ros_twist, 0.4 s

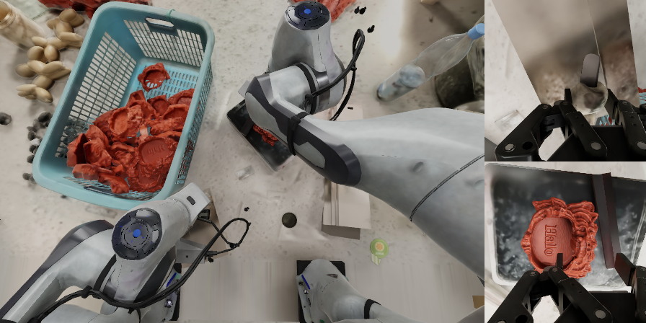R 590 -114 184, -1 3 -100, 69 72 1, 66. L 256 145 164, 0 5 -100, 3 100 5, 44. Camera 313 -30 789, 16 2 -99, 0 -100 -2

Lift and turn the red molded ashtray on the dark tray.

right_twist: {linear: {x: 0.000, y: 0.000, z: 0.001}, angular: {x: -0.01, y: -0.01, z: -0.01}}
right_gripper: {position: 0.066}
left_twist: {linear: {x: -0.001, y: -0.002, z: 0.000}, angular: {x: 0.00, y: 0.00, z: 0.01}}
left_gripper: {position: 0.004}
